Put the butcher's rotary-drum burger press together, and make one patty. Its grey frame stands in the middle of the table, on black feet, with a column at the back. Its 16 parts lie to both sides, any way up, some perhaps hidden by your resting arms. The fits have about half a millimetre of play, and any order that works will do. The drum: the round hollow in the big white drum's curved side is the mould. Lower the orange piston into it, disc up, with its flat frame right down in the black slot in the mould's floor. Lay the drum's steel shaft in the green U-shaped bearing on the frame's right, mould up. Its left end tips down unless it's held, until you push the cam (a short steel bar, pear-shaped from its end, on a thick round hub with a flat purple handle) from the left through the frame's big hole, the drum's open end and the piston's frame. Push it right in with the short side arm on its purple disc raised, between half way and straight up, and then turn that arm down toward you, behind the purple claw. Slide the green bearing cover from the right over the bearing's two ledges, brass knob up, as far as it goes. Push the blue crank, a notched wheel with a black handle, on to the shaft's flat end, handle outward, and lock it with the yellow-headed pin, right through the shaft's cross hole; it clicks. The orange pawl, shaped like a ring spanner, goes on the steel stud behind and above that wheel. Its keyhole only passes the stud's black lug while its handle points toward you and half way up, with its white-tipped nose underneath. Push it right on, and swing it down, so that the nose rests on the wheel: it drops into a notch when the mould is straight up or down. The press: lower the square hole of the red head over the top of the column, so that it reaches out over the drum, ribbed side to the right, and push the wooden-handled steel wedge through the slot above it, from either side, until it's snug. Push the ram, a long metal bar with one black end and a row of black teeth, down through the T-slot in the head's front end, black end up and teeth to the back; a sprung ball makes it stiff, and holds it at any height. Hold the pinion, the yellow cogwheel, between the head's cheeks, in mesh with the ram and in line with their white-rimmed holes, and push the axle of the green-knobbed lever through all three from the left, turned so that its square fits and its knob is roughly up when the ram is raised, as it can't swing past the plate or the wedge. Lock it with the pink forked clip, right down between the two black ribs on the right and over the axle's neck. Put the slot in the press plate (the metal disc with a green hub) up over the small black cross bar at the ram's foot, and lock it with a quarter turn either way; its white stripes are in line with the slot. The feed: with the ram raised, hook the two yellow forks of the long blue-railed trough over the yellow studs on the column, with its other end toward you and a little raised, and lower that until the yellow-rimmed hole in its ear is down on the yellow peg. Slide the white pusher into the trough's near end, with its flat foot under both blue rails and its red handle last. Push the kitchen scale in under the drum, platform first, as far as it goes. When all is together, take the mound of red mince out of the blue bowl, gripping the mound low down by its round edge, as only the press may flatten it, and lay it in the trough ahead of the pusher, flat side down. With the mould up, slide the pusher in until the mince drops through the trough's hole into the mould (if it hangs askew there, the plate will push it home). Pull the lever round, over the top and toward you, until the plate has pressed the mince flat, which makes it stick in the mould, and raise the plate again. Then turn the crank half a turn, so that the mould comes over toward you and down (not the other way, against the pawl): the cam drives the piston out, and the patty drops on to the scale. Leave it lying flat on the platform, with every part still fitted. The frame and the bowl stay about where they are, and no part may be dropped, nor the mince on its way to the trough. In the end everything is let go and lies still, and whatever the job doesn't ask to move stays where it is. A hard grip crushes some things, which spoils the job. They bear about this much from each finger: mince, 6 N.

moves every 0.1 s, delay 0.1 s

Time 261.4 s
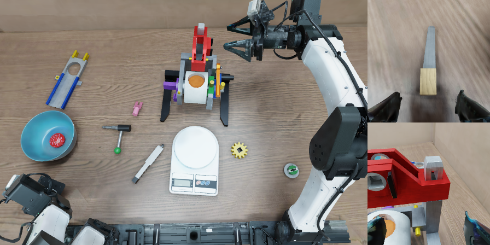C570 R527631360405525521521499598060 L386693264438575524534499594046

L497512500
L496509502500500498500
L495508502
L494507503500500499500
L495505503
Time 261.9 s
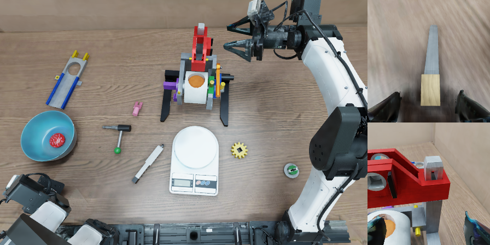C570 R527631360405525521521499598060 L384696265439575523534499594046

L497503503
L497501503
L497500503
L497500503
L497500503
